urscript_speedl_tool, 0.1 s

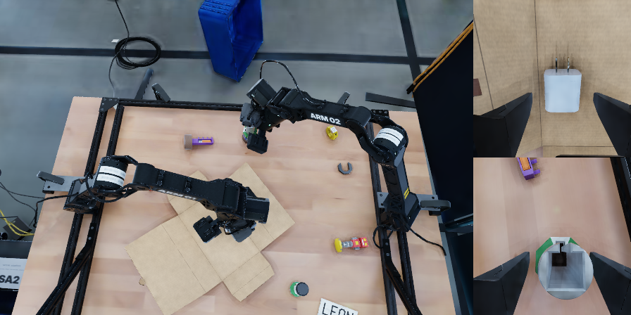R 55 942 482, -45 89 9, 20 1 98, 59. L -20 946 194, -1 100 0, -80 -1 -60, 61. Camera 992, 1 92 38, 100 -1 0

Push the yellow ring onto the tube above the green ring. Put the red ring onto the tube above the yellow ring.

speedl(in_tool([0.000, 0.000, 0.000, 0.00, 0.00, 0.00]), a=5) # right
rq_move(58) # right
speedl(in_tool([0.000, 0.000, 0.000, 0.00, 0.00, 0.00]), a=5) # left
rq_move(56) # left
